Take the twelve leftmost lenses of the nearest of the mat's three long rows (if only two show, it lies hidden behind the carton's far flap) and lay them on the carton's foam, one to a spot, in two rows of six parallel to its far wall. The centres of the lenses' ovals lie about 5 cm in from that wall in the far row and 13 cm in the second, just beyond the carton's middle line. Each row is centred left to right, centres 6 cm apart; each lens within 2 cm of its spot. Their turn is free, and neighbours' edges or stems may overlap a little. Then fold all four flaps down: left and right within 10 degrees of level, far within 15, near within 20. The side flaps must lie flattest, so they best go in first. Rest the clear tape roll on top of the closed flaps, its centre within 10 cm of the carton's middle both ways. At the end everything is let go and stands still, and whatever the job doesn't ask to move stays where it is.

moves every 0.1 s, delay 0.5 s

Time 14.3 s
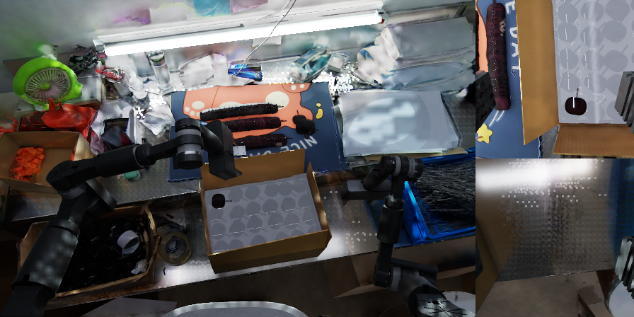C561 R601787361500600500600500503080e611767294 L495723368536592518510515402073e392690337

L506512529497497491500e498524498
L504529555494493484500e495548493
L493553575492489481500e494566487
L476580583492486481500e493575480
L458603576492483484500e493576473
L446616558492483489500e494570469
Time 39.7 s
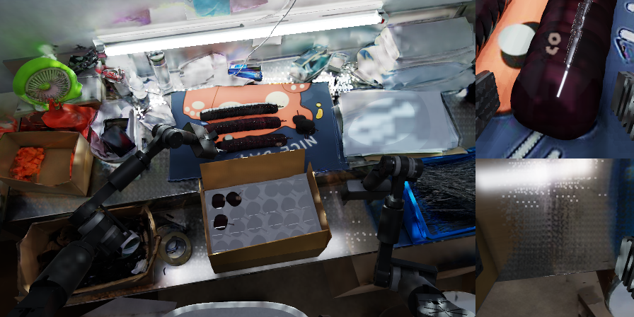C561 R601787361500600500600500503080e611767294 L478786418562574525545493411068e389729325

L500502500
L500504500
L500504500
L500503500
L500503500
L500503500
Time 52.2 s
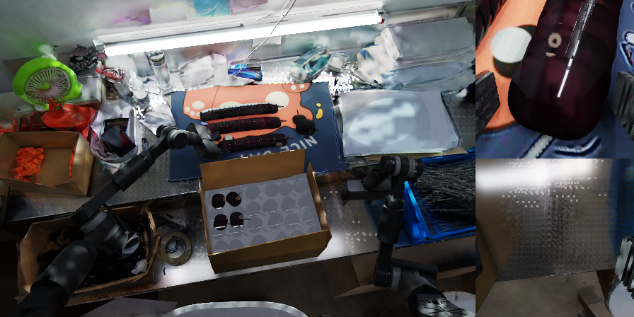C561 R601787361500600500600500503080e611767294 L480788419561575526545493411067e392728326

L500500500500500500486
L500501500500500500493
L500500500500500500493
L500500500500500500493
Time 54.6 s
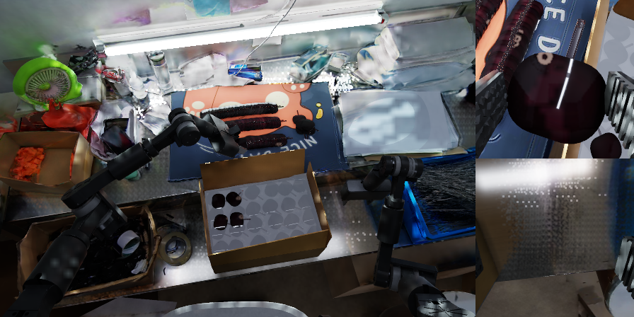C561 R601787361500600500600500503080e611767294 L500745393556582515542488410057e392709333

L500494493e501495501
L500499499500500501504
hold
L500499500500500500490
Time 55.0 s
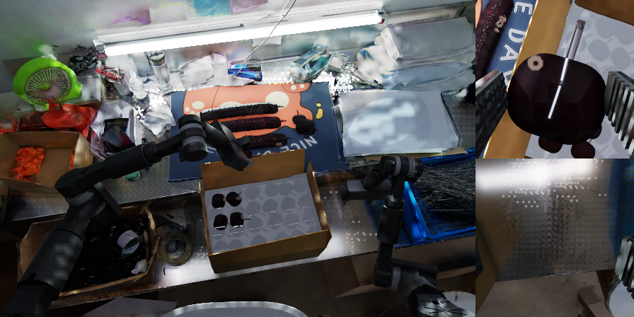C561 R601787361500600500600500503080e611767294 L503731374546587516544493411057e393698336

hold
L500500500500500500504
L501502500e501503500
L502508502500499500490e502510499
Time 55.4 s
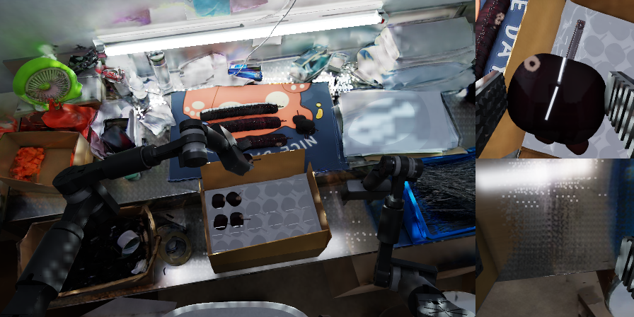C561 R601787361500600500600500503080e611767294 L503730373545588516544494410057e393696336

L504516503501497499490e505519497
L506525504501496499504e507529495
L507532504501495500500e511537492
L509537503501494499490e514544488
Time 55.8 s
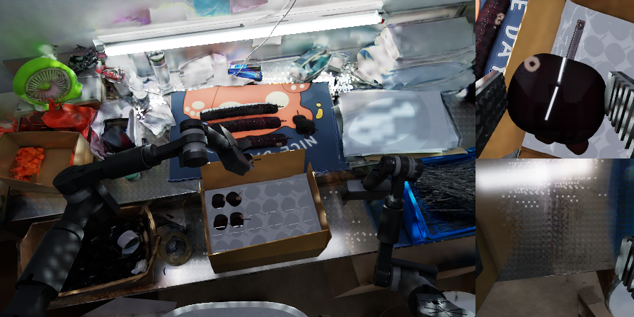C561 R601787361500600500600500503080e611767294 L503730373545588516544494410057e394697336

L510540501502493498490e514549484
L510544499502492499504e516553480
L510545497501491499500e518554475
L509545494501490498490e518555470
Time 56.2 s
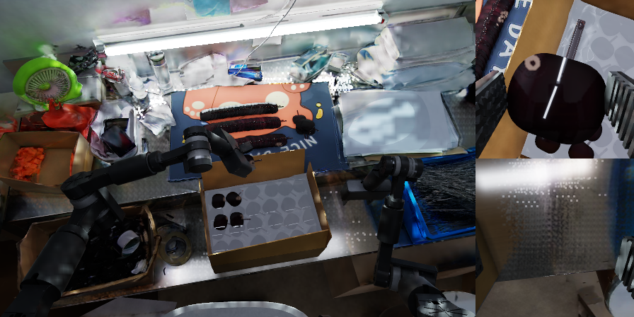C561 R601787361500600500600500503080e611767294 L504739375544587522549497413057e396707334

L507544491501489497490e518555466
L505543489501488497504e518553462
L504540488500488497500e518548459
L502537486500488498490e518543458
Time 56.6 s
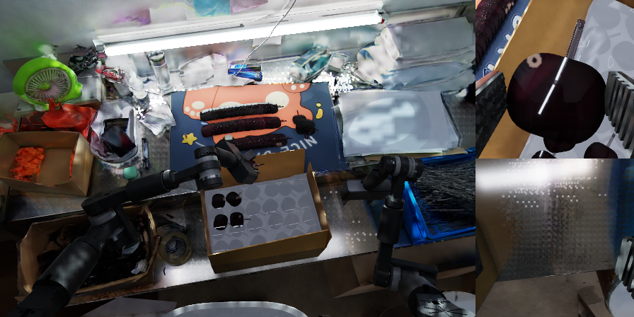C561 R601787361500600500600500503080e611767294 L508755377542585531560500420057e403727326

L499534485500488498490e517538458
L498530485500489498504e515534459
L496527485500489499500e514528461
L496522485500490499490e513522466
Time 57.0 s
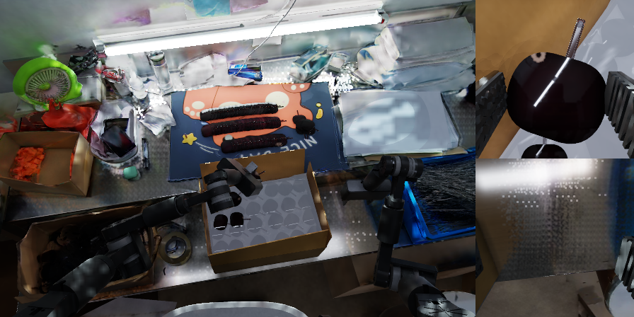C561 R601787361500600500600500503080e611767294 L509772376538583542573501432057e411747312

L496518487499493499490e510517472
L497513490499495499504e507512479
L498508494499496500500e505507487
L499504497500499500490e502502495
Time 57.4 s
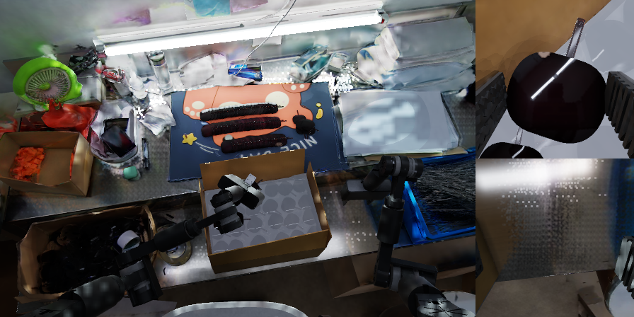C561 R601787361500600500600500503080e611767294 L507783371531581550584501446057e417761297

hold
L500500499500500500504
hold
L500500500500500500490
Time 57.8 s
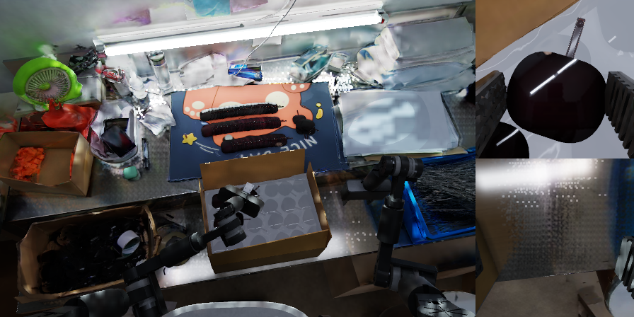C561 R601787361500600500600500503080e611767294 L506788367527581552588500453057e421766288

hold
L500500500500500500516
L500500500500500500516
L500500500500500500507
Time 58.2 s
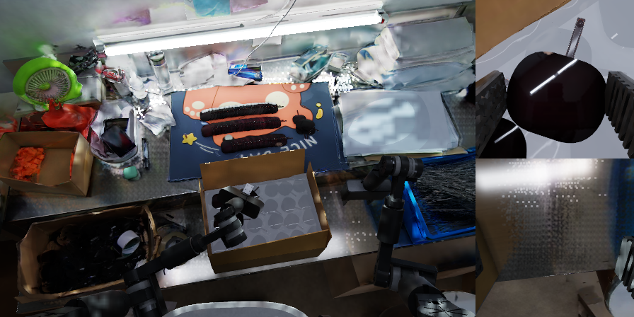C561 R601787361500600500600500503080e611767294 L506788367527581552588500453057e421767287

hold
hold
hold
hold
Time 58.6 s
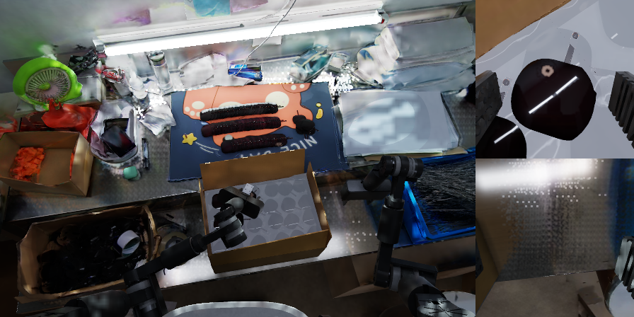C561 R601787361500600500600500503080e611767294 L506788367527581552588500453072e421767288

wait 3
L502499501e500498502
L506494503500504500500e499495509
L511487507501509499500e496490518
L516479510502512499500e494484526
L518473512503514499500e492478533
L521466512503517499500e490472538
L520461512504518499500e489466541
L520456512505519499500e488461543
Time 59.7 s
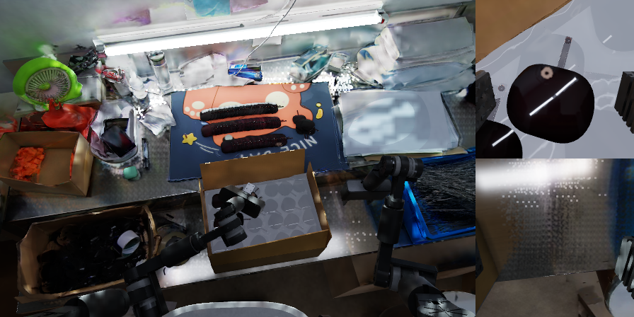C561 R601787361500600500600500503080e611767294 L509786368532581550585499448072e420764292

L518453509505520499500e487456543
L516449507505519498500e487451541
L514447505505518498500e487448538
L511447503504517499500e488446534
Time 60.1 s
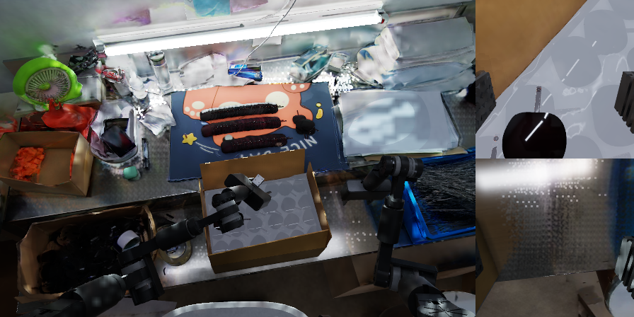C561 R601787361500600500600500503080e611767294 L518774372545578543570499428072e416753305

L509447501504516499500e488446530
L507448499504514498500e488448525
L504452498504512498500e488452520
L503458497504510498500e490458515
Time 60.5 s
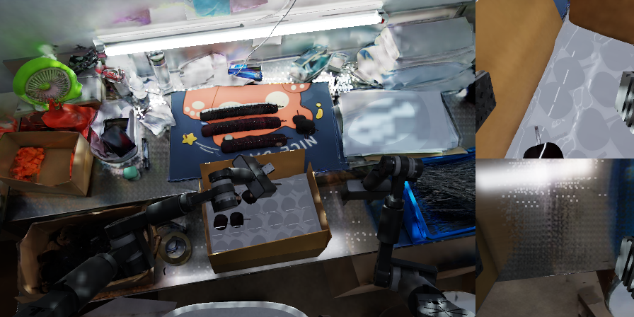C561 R601787361500600500600500503080e611767294 L526755373559575531545502411072e411735321

L502465497503508498500e492465511
L501474498502505499500e494473507
L500484500502503499500e496484504
L500493500e498494502
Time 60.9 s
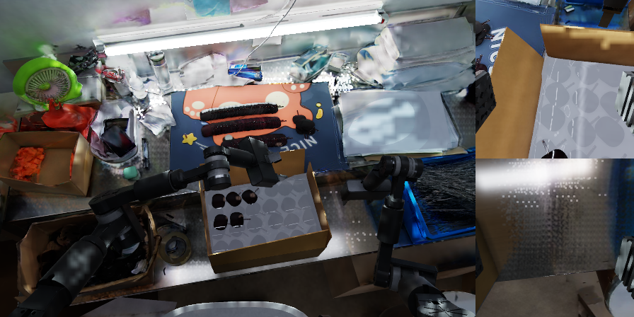C561 R601787361500600500600500503080e611767294 L530735371566572520525505403072e406716331

hold
hold
hold
hold
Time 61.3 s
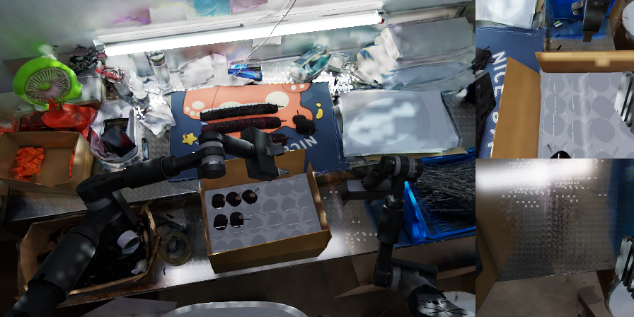C561 R601787361500600500600500503080e611767294 L531724369570570517516507402072e403705334

L497504508499499500500e499502500
L490516530498496500500e496509498
L478533557497493499500e493518496
L463552574495490499500e489525494
L448571581493487500500e487530492
L436585577492486501500e488532490
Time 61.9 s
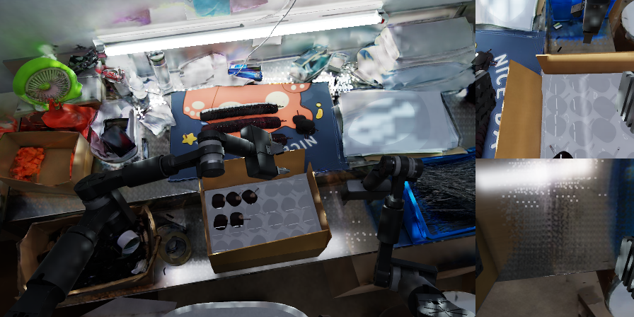C561 R601787361500600500600500503080e611767294 L530724370570570516516507402072e402705334

L430592564492487501500e488531489
L431590547492489502500e489528489
L442575529493491502500e492522491
L464547514496494501500e494514494
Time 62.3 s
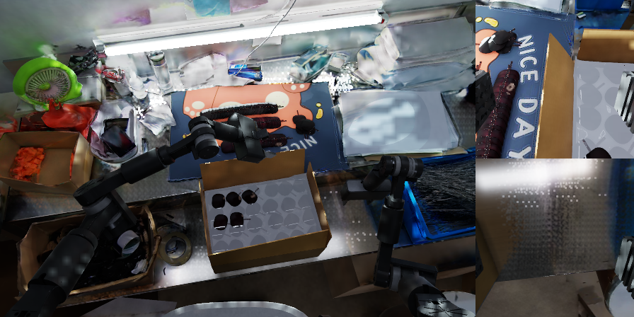C561 R601787361500600500600500503080e611767294 L516743398568570522528502404072e399713332

L485520504498497501500e497506497
L497504501
hold
hold
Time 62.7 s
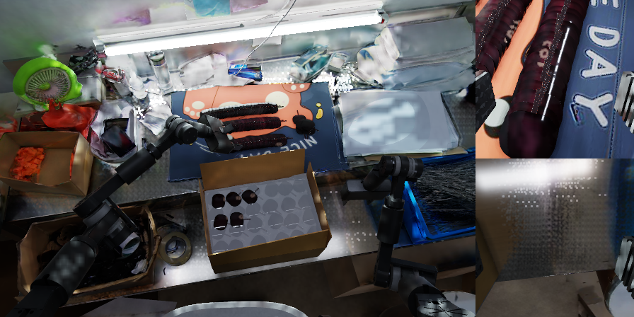C561 R601787361500600500600500503080e611767294 L488778419563574525543494410072e395723329

hold
hold
L500501500500500500494
L500502500500500500494
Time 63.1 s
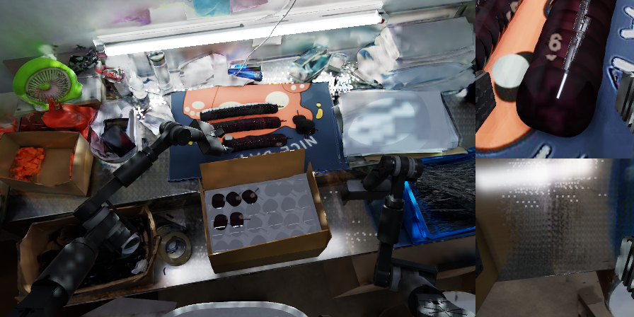C561 R601787361500600500600500503080e611767294 L484783420562574525545493411072e394725328

L500503499
L500503499
L500504499
L500503500
L500503500
L500503499
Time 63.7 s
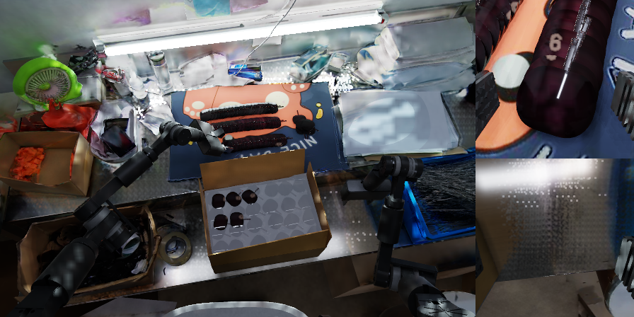C561 R601787361500600500600500503080e611767294 L484783419562575525545492411068e394725327

L500503499
L500503500
L500503500
L500503499
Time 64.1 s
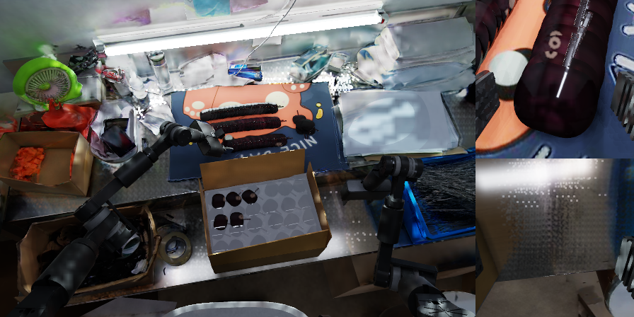C561 R601787361500600500600500503080e611767294 L484784419562575525545493411068e395726327

L500502499
hold
hold
hold
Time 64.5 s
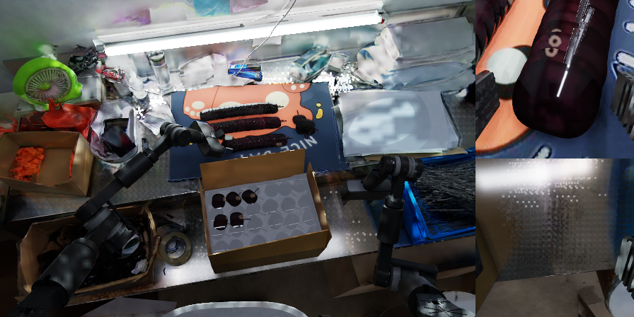C561 R601787361500600500600500503080e611767294 L484785419562575525545493411068e395726327

hold
L500503500
L500504501
L500503500
L501502500
L501503500
L500503500
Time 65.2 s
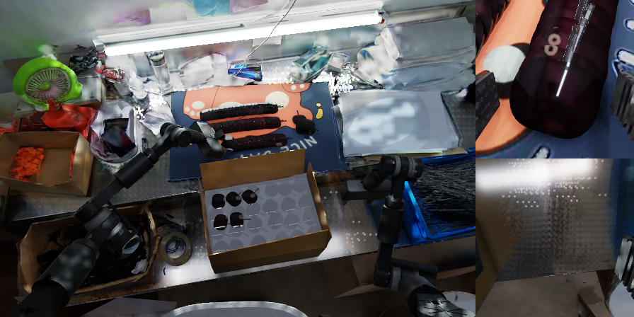C561 R601787361500600500600500503080e611767294 L484786419562575525545493411068e395726327

L500502500
L500501500500500500495
L501500499500500500495
L500500499500500500485
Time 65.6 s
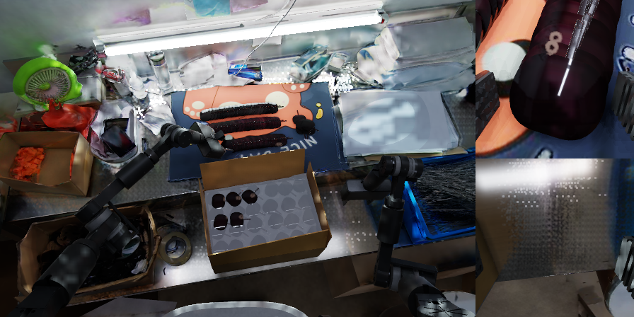C561 R601787361500600500600500503080e611767294 L484787419562575525545493411068e395727327

L500501500500500500486
L500500500500500500493
L500500500500500500493
L500500500500500500493
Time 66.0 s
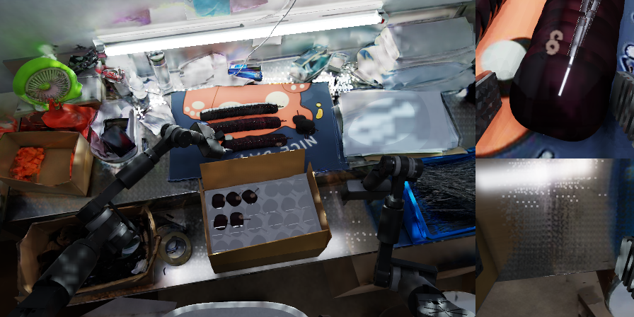C561 R601787361500600500600500503080e611767294 L484788420562574526546493411064e396727327

L499494499
L498488499
L498492500
L499497501
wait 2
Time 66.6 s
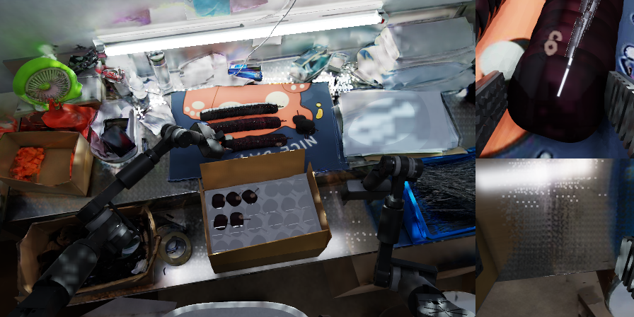C561 R601787361500600500600500503080e611767294 L484787419562574525545492411057e395727327

hold
hold
L502496500501500500490e499500500
L505483498502501501490e496497502
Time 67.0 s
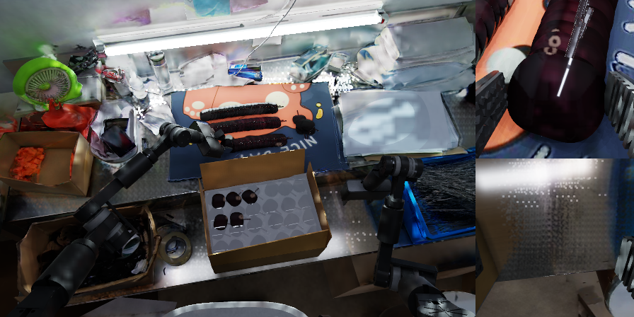C561 R601787361500600500600500503080e611767294 L484785419562574525545493411057e394726327

L510467494504502501504e492493504
L515453489506502502500e488489505
L517447481507503503500e486486506
L518444474508503502500e484485506
L517445468508503502500e483484506
L514450462507503502500e484484505
L512456460506503501500e485485504
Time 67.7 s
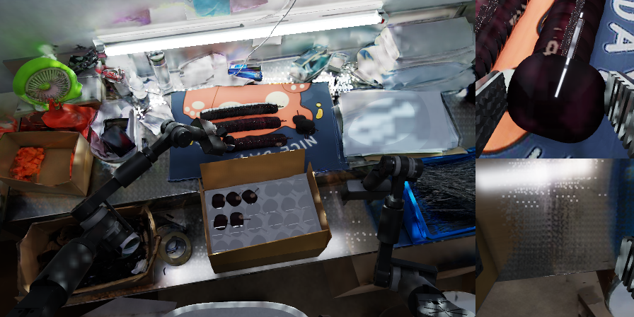C561 R601787361500600500600500503080e611767294 L488773417561574528545497411057e391724328

L509465463505502500500e486487503
L506475470504501500500e489490502
L502486481e493494501
L500494492e497497500
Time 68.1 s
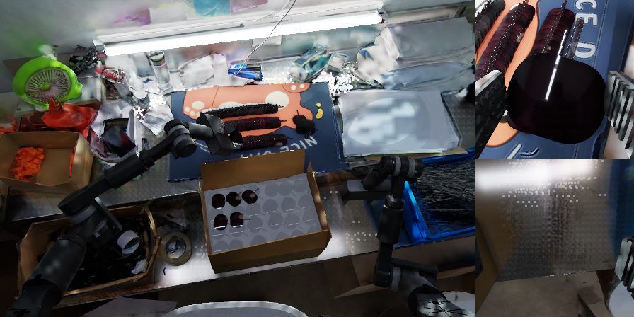C561 R601787361500600500600500503080e611767294 L496750404559573533541508409057e385718330

L500499498
hold
hold
hold
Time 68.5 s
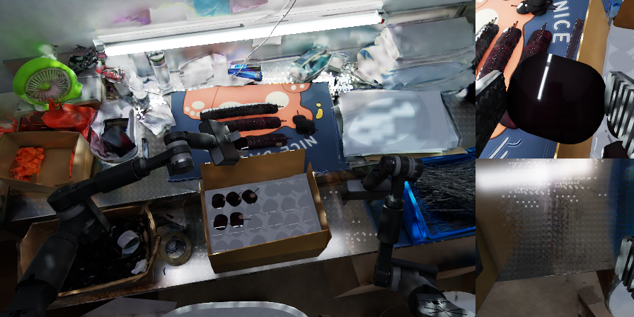C561 R601787361500600500600500503080e611767294 L499739391560572536540512409057e381714331

L502506497e502506498
L507521488499501501500e508523493
L513541474498502502500e517544484
L519556461496502502500e526563473
L521563450495501502500e532574461
L521563445494499501500e536578449
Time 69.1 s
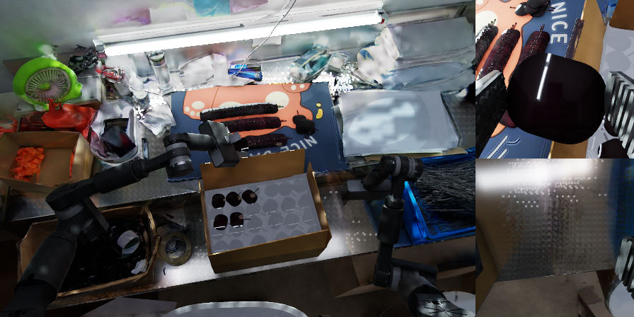C561 R601787361500600500600500503080e611767294 L499740391560572536540513409057e382717330

L519560441493497500500e538576438
L513553443492495500500e537568431
L507545446491493500500e535556431
L503536454492492500500e530542437
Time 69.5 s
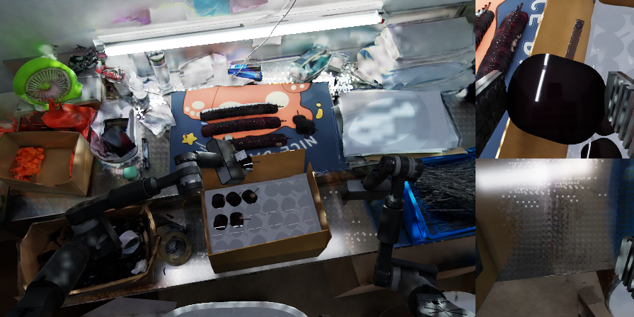C561 R601787361500600500600500503080e611767294 L505760378557575534538512408057e390737320

L501528464493494500500e523529448
L500516477495496500500e515516468
L501506490e506506487
L501501497
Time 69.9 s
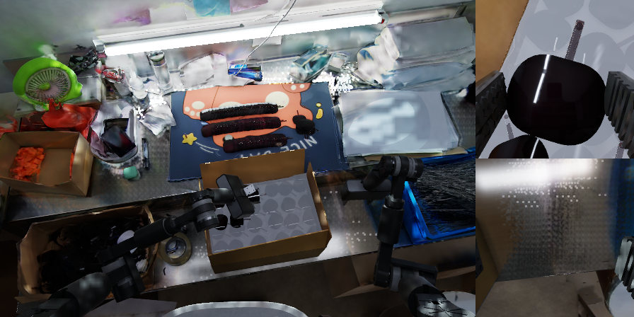C561 R601787361500600500600500503080e611767294 L509781357553579531545505411057e404762298

hold
hold
hold
L500500500500500500516
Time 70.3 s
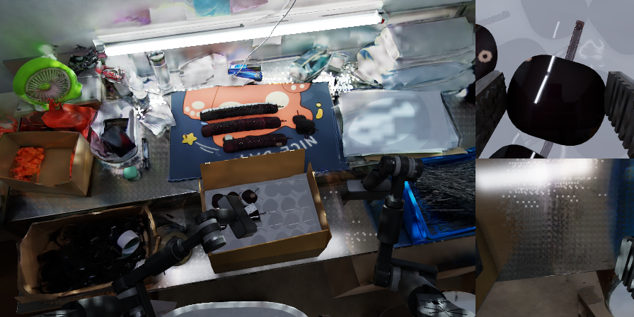C561 R601787361500600500600500503080e611767294 L510788348551581529551500414057e412772282

L500500500500500500516
L500500500500500500506
hold
hold
hold
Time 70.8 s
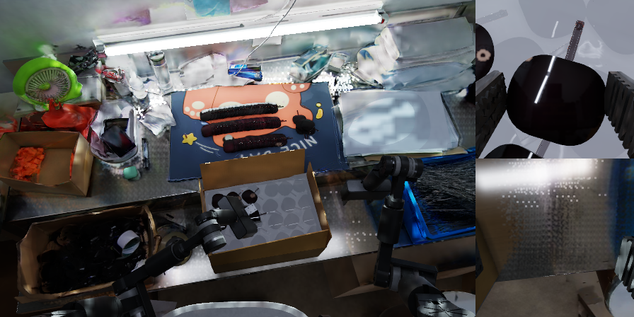C561 R601787361500600500600500503080e611767294 L510788348551581530551500414066e412772282

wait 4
L501498502501501500500e498498505
L504493509502504499500e492492518
L506485518503507499500e484482535
L504478528505509499500e477471549
L501470537506509498500e471460558
L495464543506508499500e467449562
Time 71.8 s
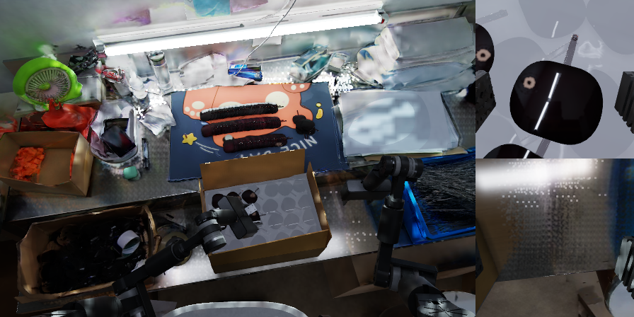C561 R601787361500600500600500503080e611767294 L510788348551581530550500414073e411770285

L489458548505507499500e466439561
L485452551505505499500e465432556
L481447551505502498500e466429548
L479445547504500498500e469431538
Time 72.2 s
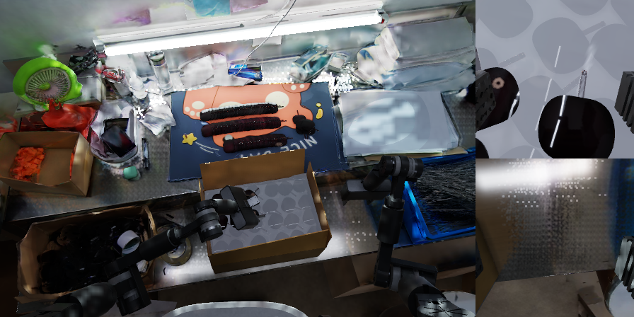C561 R601787361500600500600500503080e611767294 L513780356558577526539502408073e403760300

L479449542503499498500e474439528
L484457533503498498500e480452518
L489473521502498499500e487470510
L494489509e494487504
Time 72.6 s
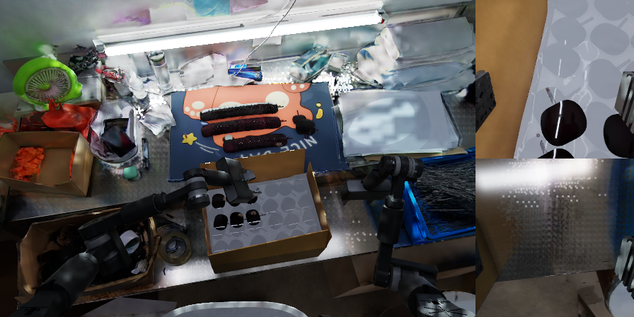C561 R601787361500600500600500503080e611767294 L509761374563574525532505405073e389736321

L498497502
hold
hold
hold
